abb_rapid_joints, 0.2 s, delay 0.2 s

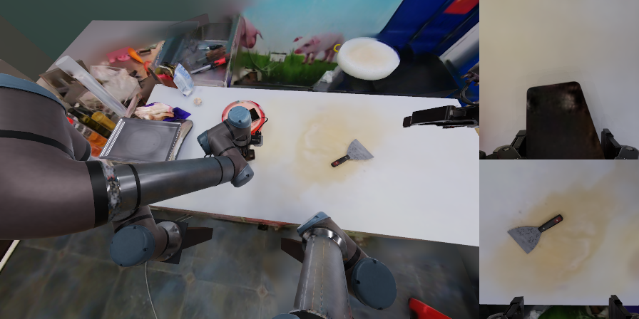R joints 46 -126 111 -95 -69 -42, 382 -407 415, 48 3 -88, -4 100 2, 88. L joints 40 -74 119 -136 -91 -142, 423 55 37, 0 -1 -100, -100 -5 0, 77. Camera 96 0 743, 39 9 -91, 12 -99 -5
T_ROB_R: MoveAbsJ [45.5,-125.6,111.0,-95.0,-69.2,-42.2], vmax, fine, tool0;
T_ROB_R: g_MoveTo 87.6;
T_ROB_L: MoveAbsJ [40.2,-73.7,119.0,-136.0,-90.6,-141.9], vmax, fine, tool0;
T_ROB_L: g_MoveTo 76.8;

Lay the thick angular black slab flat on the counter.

T_ROB_L: MoveAbsJ [40.3,-73.3,118.9,-136.1,-90.8,-141.9], vmax, fine, tool0;
T_ROB_L: g_MoveTo 36.4;
